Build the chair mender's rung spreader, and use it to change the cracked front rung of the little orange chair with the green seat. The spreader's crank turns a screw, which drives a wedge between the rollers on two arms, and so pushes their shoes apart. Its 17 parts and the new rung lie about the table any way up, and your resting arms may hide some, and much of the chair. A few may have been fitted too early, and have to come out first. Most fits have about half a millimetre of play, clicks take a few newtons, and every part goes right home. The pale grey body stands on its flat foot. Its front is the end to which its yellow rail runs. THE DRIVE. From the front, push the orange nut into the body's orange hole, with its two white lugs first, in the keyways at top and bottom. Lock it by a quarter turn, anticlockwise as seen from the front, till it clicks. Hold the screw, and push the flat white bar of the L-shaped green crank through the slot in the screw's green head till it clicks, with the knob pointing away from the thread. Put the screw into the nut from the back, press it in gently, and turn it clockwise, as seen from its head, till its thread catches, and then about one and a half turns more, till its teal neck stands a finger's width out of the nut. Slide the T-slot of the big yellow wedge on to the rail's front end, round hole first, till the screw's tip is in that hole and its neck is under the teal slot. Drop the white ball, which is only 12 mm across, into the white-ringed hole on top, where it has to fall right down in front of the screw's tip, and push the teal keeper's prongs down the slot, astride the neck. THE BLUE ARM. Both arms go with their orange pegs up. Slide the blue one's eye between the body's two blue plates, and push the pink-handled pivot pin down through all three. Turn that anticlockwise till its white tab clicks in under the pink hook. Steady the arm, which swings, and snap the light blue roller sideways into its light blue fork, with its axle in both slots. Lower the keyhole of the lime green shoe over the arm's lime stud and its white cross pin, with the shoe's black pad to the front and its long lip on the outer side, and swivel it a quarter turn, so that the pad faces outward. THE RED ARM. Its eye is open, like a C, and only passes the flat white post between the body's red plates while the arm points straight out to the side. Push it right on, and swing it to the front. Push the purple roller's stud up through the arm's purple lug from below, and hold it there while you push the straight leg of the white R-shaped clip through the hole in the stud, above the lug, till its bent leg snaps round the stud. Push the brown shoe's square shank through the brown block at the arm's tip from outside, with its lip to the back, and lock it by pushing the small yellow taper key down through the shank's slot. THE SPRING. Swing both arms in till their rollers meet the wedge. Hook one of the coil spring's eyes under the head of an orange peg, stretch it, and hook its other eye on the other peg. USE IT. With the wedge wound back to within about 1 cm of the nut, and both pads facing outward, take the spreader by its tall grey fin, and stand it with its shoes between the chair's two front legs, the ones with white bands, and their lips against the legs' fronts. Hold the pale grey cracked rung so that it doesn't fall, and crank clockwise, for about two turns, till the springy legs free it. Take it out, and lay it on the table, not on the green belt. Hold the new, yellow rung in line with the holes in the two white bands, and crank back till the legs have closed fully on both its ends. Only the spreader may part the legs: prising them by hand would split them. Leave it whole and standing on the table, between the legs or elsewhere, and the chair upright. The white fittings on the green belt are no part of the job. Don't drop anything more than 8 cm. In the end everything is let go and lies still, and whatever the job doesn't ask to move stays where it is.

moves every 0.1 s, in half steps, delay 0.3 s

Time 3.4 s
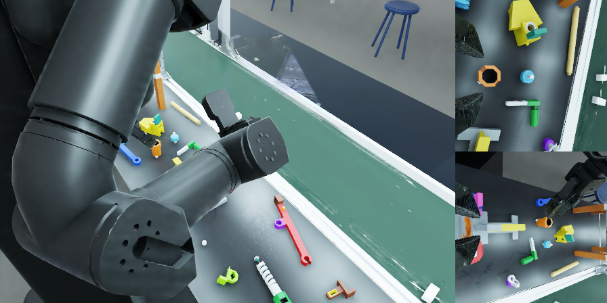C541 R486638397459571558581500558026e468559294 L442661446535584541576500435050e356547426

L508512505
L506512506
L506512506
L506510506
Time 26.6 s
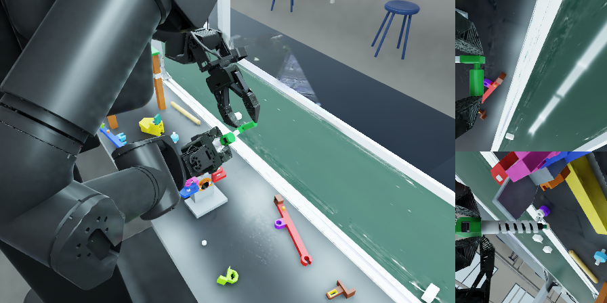C541 R500637420534539585455427551028e454559301 L516636430546575451569436466054e407571489

L496498488
R504502508 L496498488
R508502513 L496498488
R509502511 L494498487
R511502512 L494496484
R513502516e518514505 L493496481
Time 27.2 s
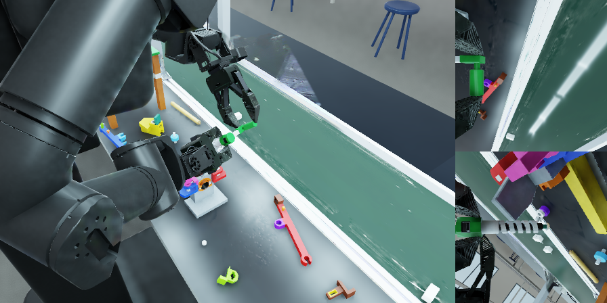C541 R500637420535539585455427552028e454559301 L516636431545575452569436466054e407571489

R515500514e519514503 L493494478
R500500500500500500490 L493492474493504500490
R500500500 L491492470493504500490
L491492470493504500490
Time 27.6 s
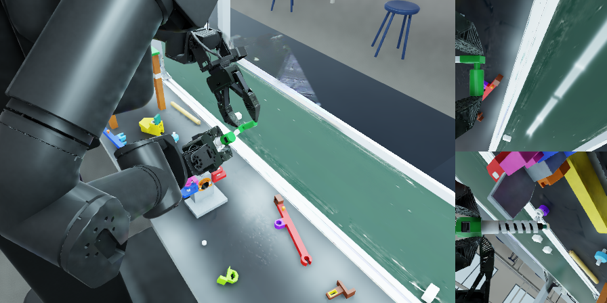C541 R500638422534539585455427552028e455561301 L516637432546576453569437466054e407571489

R503502502 L493492474494504501490
R503502502 L493492474494504501490
R505500503 L494492472494504498490
R505500503 L494492472494502498490
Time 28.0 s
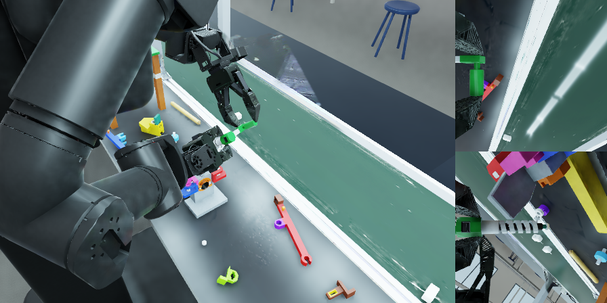C541 R500638422534539585455427551028e456561301 L516636432546575453569437466054e407571489

R507502507 L494492472494502498490
R508504513 L492492473494504501490
R510502514 L492492473493504500490
R513500513 L492490468493506500490
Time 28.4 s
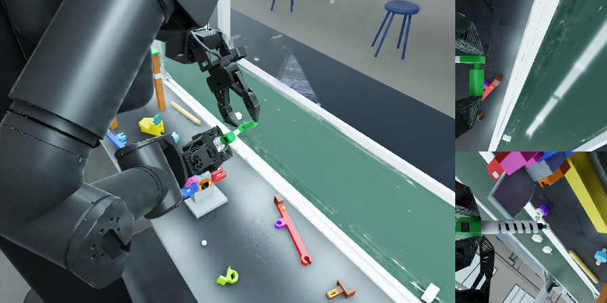C541 R500638422534539585455427552028e456561301 L516636432546575453569437466054e407571489

R515502514 L491490466493506500490
R515500514 L491488463491506499490
R516500515 L489488462491506499490
R518500517502502497490 L488490461491506499490
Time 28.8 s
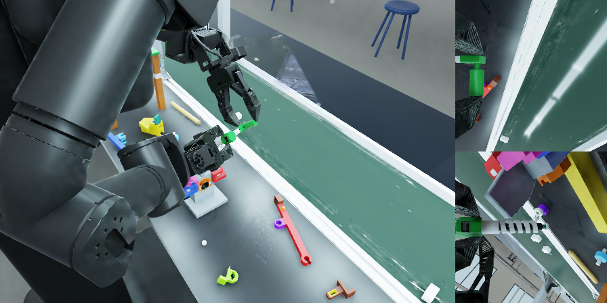C541 R500639423534540585455427551028e456562302 L517637434546576454570437466054e407571489

R516498515e517514507 L487490458491506499490
R518496517e518514505 L488490456490506501490
R518494519 L486490455490506501490
R518494517 L485490454490506501490
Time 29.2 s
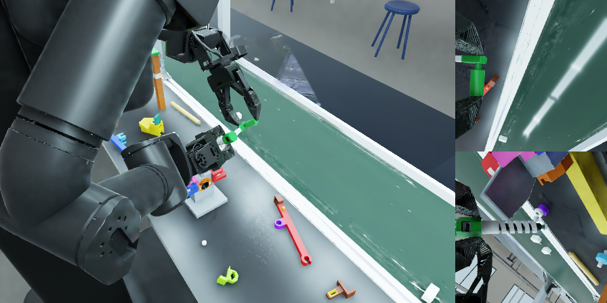C541 R501640425534540585455427552028e457563303 L517637435547576455570437466055e407571489

R500500500500500500490 L484490451490508501490
R500500500 L482490450490508501490
L484490451490508501490
R504498505 L486490455490506501490
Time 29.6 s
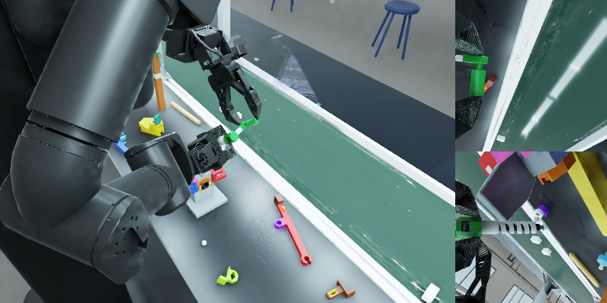C541 R502641426534540585455427552028e459565304 L518637435547576455570437466055e407571489

R504498505 L486490455490506501490
R509498508 L486490455490506501490
R513498513 L486488455490506501490
R515498517 L486488455490506501490
R500500500500500500490 L488488453490508501490
R500500500 L486488452490508501490
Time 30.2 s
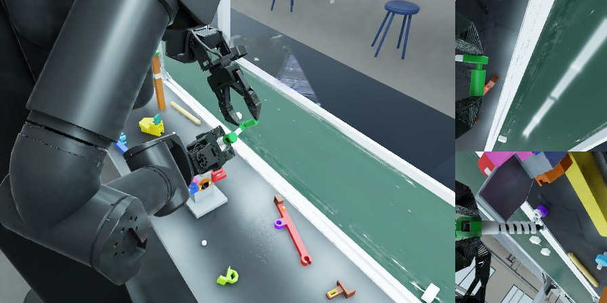C541 R502641426533540585455427552028e459564303 L517637435547576455570437466055e407571489

R500498500 L488488453490506501490
R503498502 L490488457491506499490
R503496499 L490488457491506499490
R503496499 L490488457491506499490
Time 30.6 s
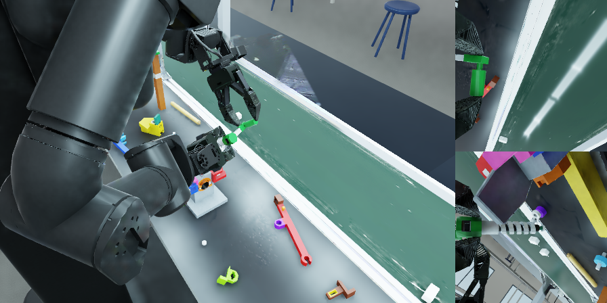C541 R501642425533541585455427552028e459565303 L517637434546576455570437466055e407571489

R503496499 L490488460491506499490
R503496499 L492490461491506499490
R503494499 L491490463491504499490
R503494499 L493490464493504500490
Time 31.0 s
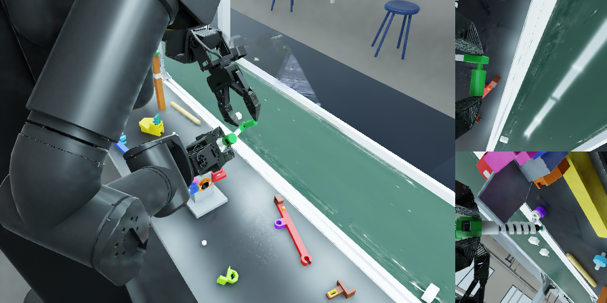C541 R501641425533541585455427552028e459564303 L516637434546576454570437466055e407571489

R501494498 L491490466493504500490
R503494499 L493490467493504500490
R503494499 L494492470493504500490
R503494499 L493492471493504500490
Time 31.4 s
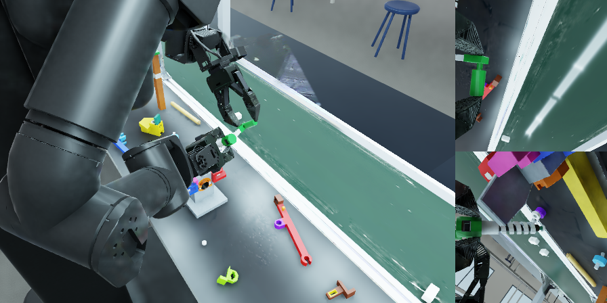C541 R501641424533541585455427552028e459564302 L516637433546576454569437466055e407571489

R502496501 L494492472493504500490
R503496502 L493494474493504500490
R503496502 L495494475496504499490
R503496502 L495494475496504499490
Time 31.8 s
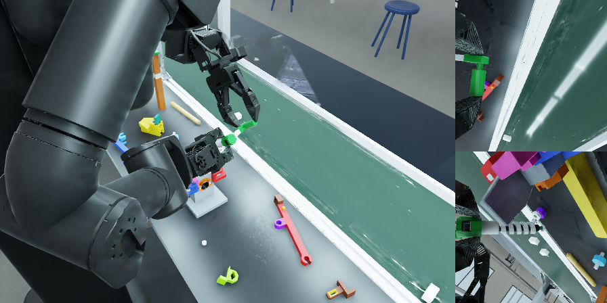C541 R501641423533541585455427552028e459563302 L516636432546575453569437466055e407571489

R505496503 L495494475496502499490
R504496505 L495492475
R504496505 L494492477496504499490
R504496505 L494494477496504499490
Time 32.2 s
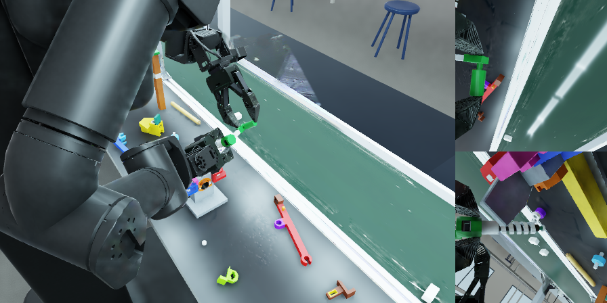C541 R500641423533541585455427552028e459563301 L516636432545575452569437466055e407571489

R504496505 L494494477494504498490
R506498509 L494494477493504500490
R510498514 L494494477494504501490
R515496517 L495494475
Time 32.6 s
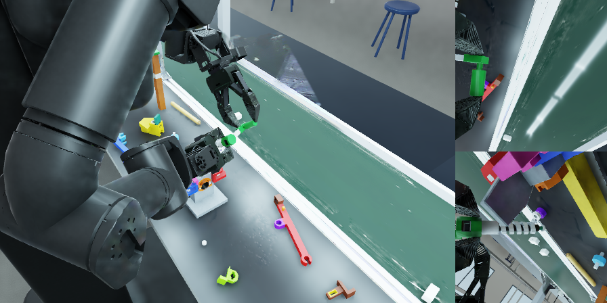C541 R501641423533541585455427552028e459563301 L516636432546575453569437466055e407571489

R517496518 L494492472494504498490
R500500500500500500490 L494492470493504500490
R500500500 L490490467493504500490
R500500500 L489492466493504500490
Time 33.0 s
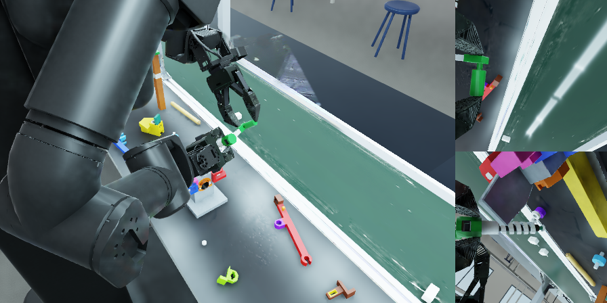C541 R501641424532541585455427552028e460564302 L516637433546576453570437466055e407571489

R502498501 L492492468493504500490
R501498498 L492490468493504500490
R501496498 L494490470494504498490
R501496498 L493492471494504498490
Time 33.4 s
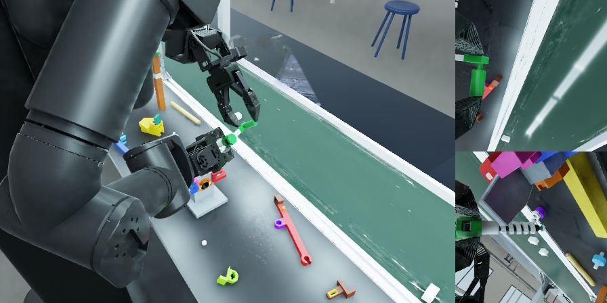C541 R501641424532541585455427552028e460563302 L516637433546576453570437466055e407571489

R501496498 L494492472494504498490
R501496498 L493492474496504499490
R501496498 L494494477496504499490
R502496497 L495494478
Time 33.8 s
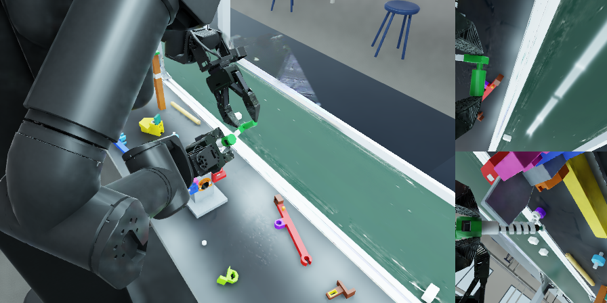C541 R501641423532541585455427552028e460563301 L516636432546575453569436466055e407571489

R502496497 L495494478
R502496497 L496496481
L497496483
L498496484
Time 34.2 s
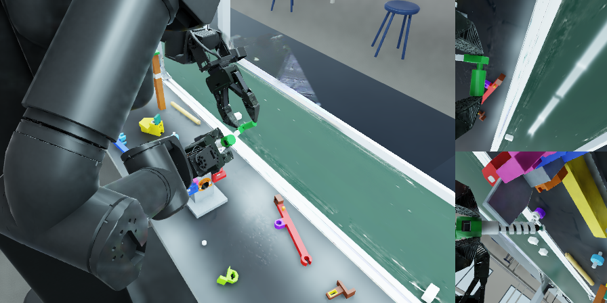C541 R500640422532541585455427552028e460562301 L516636431545575452569436466055e407571489

R503498502 L497496486
R503498502 L497496486
R503494502 L497496486
R506490502 L497496486
R509486501 L497496486
R509484501 L496498488
R508486503 L495500489
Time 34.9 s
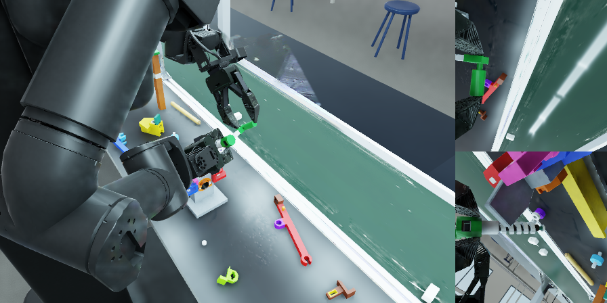C541 R500640422532542585455427552028e460562300 L516636430545575451569436466055e407571489

R507492504 L497502493
R505494503 L498504499
R505494503
R505494503
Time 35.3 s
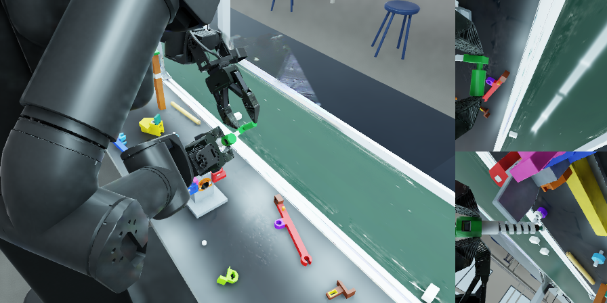C541 R501639421532542585455427552028e460561299 L516635429545574450568435466055e407571489

R505494503
R505494503
R505494503
R504500505498498499490
R504504508497496498490
R508504510
R508506510
R506504509
R508504510
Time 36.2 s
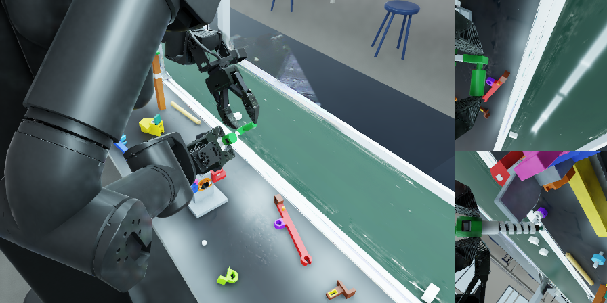C541 R501639422531542585454428552028e461562299 L516635428545574450568435466055e407571488

R508504510
R509504511
R508502510
R508502510
